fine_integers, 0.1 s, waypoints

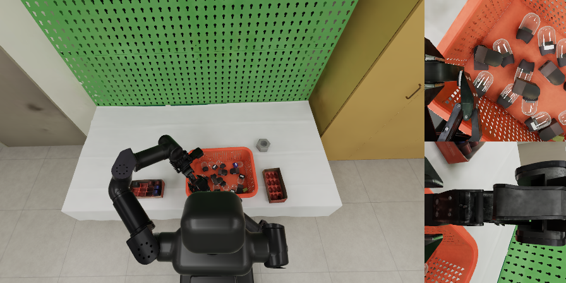R 395 128 181, 71 60 -37, 67 -74 7, 53. L 400 140 204, -10 -19 -98, -74 -64 20, 22. Camera -89 -21 1403, 53 3 -85, 1 -100 -2
39456,12767,18114,-21731,-8934,-15070,5324,40041,14043,20386,26679,-12090,-186,2209

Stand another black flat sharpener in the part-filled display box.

38751,12297,18570,-21738,-8986,-15123,5334,40099,14077,20382,26725,-12141,-145,0
